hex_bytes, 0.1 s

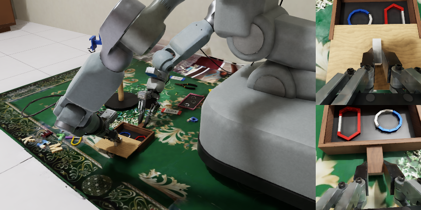R -72 681 1066, -32 77 -55, -87 0 50, 22. L -153 654 926, 33 76 56, 87 0 -50, 12. Camera 696, 0 48 88, 100 1 0

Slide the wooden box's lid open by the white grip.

800800800800800800FFF7E48027E8800800800FFF
